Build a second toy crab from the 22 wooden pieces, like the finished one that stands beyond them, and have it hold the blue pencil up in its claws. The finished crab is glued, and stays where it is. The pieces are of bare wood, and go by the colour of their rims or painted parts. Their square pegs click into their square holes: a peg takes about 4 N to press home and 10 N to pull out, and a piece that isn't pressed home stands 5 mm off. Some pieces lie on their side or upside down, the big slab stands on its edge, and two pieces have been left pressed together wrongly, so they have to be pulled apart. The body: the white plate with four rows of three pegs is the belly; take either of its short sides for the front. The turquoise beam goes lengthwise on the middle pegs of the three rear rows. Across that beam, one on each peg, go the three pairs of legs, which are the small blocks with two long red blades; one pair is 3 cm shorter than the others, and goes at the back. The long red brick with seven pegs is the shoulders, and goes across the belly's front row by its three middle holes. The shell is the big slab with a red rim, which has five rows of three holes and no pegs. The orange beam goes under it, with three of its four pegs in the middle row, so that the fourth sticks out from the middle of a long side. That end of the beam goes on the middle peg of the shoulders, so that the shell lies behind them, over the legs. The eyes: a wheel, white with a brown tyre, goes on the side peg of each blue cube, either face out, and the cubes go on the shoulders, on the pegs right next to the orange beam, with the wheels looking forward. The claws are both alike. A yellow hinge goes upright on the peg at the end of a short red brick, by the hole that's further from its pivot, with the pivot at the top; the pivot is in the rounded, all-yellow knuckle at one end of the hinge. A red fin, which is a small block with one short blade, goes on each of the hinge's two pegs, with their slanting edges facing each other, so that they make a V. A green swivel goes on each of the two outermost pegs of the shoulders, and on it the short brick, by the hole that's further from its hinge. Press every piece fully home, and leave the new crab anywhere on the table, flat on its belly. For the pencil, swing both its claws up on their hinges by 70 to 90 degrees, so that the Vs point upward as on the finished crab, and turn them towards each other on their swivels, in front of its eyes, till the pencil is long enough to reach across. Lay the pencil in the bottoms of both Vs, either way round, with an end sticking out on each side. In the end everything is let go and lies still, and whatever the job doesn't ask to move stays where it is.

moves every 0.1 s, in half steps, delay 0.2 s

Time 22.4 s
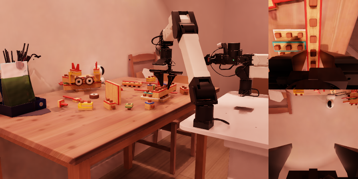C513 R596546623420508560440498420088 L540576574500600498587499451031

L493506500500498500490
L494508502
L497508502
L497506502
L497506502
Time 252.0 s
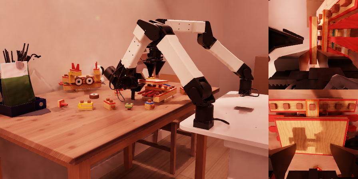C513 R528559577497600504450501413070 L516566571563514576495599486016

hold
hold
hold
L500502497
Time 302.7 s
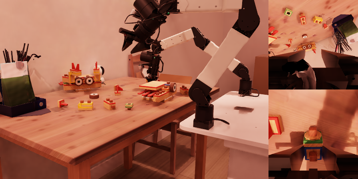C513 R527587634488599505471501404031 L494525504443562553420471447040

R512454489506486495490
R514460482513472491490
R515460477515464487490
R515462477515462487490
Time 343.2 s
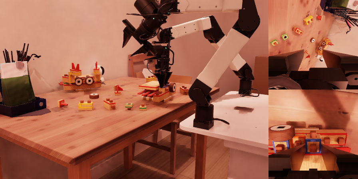C513 R539570562504600499452501412031 L493525503444563554432428513045

R500498500500500500514
R500500500500500500511
R500498500501500502507
R494488499
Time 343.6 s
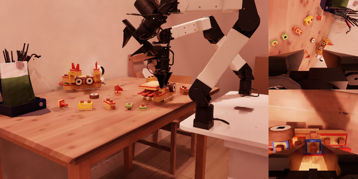C513 R539572562505600499452502412040 L493525503444563554432428513045

R496486501
R496484501
R500458507 L488516521505490494529
R505432511499502506500 L477532544511482487529
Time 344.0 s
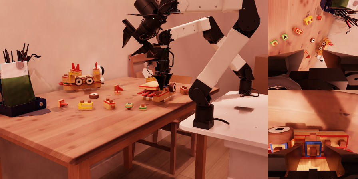C513 R539572562505600499452501412040 L493525503444563554432428513045

R507448510 L481524531510484490516
R521468529496508508500 L479520530511482492500
R534478547494516512500 L475524540512480489500
R531470557490520520500 L470532547513478488500
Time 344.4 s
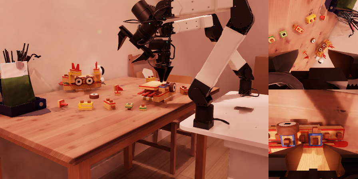C513 R541564564502600499451500413041 L490530509444564552426432504073

R526470553490520524500 L471532546513476488500
R528476552492518523500 L471528546515476489500
R529476553493518525500 L470530547515476489500
R515482534496512518500 L478516531511484495500
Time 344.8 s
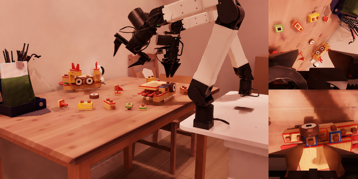C513 R549559575493600495442492419041 L486537518443566550421439490074

R513480535496512518500 L478514531511484495500
R524480544497516520500 L475518540513480493500
R532472558498518524500 L472530547513478491500
R517478537498512518500 L478516531511484495500
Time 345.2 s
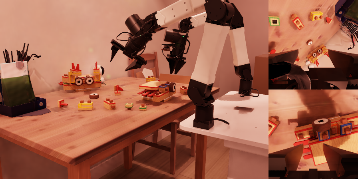C513 R556556585481598495434483426041 L482544526442567547419446476074

R517480537498510518500 L478514531512484496500
R526478546500514520500 L475520540514480495500
R532470558502516523500 L471530548514478492500
R517478537500510517500 L478518531511484495500
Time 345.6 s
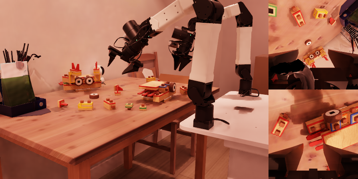C513 R562553594470595497429476433041 L479549534441567545419452465074

R517478537502508516500 L478516531511482495500
R524476547502512520500 L473522542513480493500
R532470558505516524500 L471530548514478492500
R517478537504508519500 L479520530510484497500
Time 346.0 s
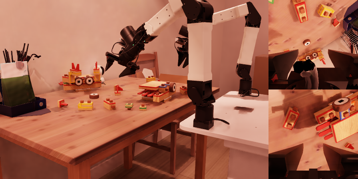C513 R567550601462593501427471439041 L475554540440567543421458455074

R517478537506508518500 L479518532512484496500
R525474548507510520500 L473522542514480495500
R532468561511514522500 L472532547514478492500
R518476539507508517500 L479520530509484496500
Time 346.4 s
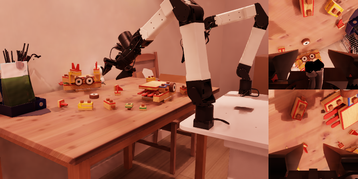C513 R574546612452587509424464446041 L471560549438567541426467442074

R518476539507508517500 L478522531512482496500
R526472550510510520500 L473526542515480497500
R533468560514512522500 L472536550515478494500
R515476534511506515500 L481522528509484496500
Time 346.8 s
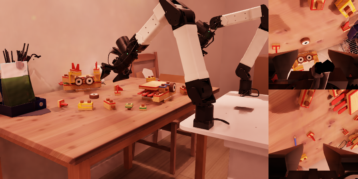C513 R579544620447583516423460450041 L468564555436566540430473433074

R511476529509504513500 L478522531512482496500
R518474539511506515500 L470530544516478495500
R521474539513508515500 L473538544515478494500
R508480521508502511500 L474538543515478494500
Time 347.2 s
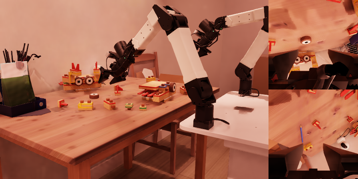C513 R585541628443578525422458454041 L464569563435565538437482424074

R497486507505498506500 L473532542515478497500
R491488501504496505500 L477532536512480496500
R493488500504498505500 L481524528510484497500
R493488500504498505500 L482522520508488497500
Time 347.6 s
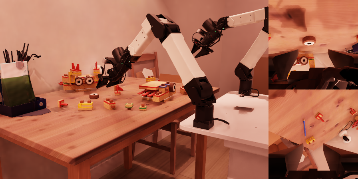C513 R587540632441575529422456455041 L459576572433564537447492416074

R493488500504498505500 L485522513504490499500
R494490502 L487522509502492499500
R496492501 L489518508500494500500
R497496500 L490514507500494500500
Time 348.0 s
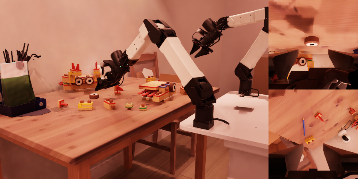C513 R587539632440574530423456454041 L457579577432564536452498412074

L490516507500494500500
L490518507500494500500
L492518506500494500500
L494514502
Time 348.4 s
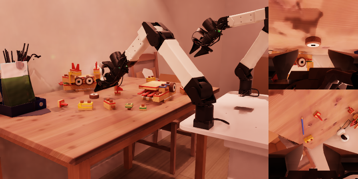C513 R586538632439574530423456453041 L455581579431563536454500411074

L496510498
L498508497
L498508497
L498508497
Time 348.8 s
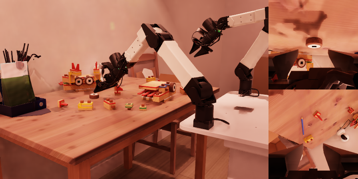C513 R586538632439574530423456453041 L454582580431563536455502411074

L499508496
L500504497
hold
hold
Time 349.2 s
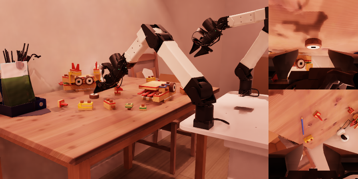C513 R586538632439574530423456453041 L454583580430563534456500410074

hold
L484520509
L470536517
L469538515
L472526513
L480512510
